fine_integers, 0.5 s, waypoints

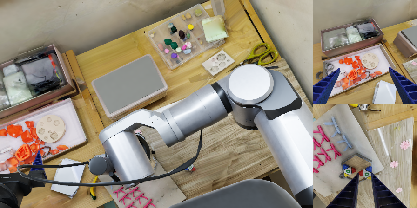R 246 40 44, 0 0 -100, 99 -17 0, 28. L 339 321 170, 78 -21 -60, -26 -97 1, 103. Camera 181 19 957, 21 -7 -97, -32 -95 0
24596,3971,4377,24026,20195,-7,2750,33929,32128,16966,26778,-3451,13468,10340

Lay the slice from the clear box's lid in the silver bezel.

24533,4025,3698,24094,20102,-37,2250,33929,32128,16966,26778,-3451,13468,10340
